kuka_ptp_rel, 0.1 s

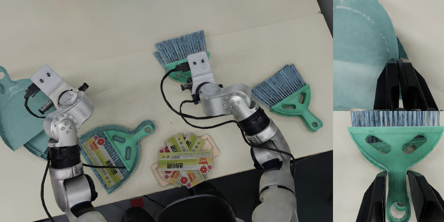R joints -56 -31 19 10 91 65 -61, 395 -113 61, 63 3 -78, 7 -100 1, 25. L joints -63 33 -7 26 -88 51 79, 422 239 107, 56 39 -73, 55 -83 -2, 3. Camera 88 38 937, 26 -6 -96, -23 -97 0

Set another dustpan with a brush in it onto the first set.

R: GRIP(7.3)
L: PTP_REL {A1 2.35, A2 2.23, A3 0.78, A4 -3.76, A5 -2.26, A6 3.11, A7 -2.01}
L: GRIP(0.0)
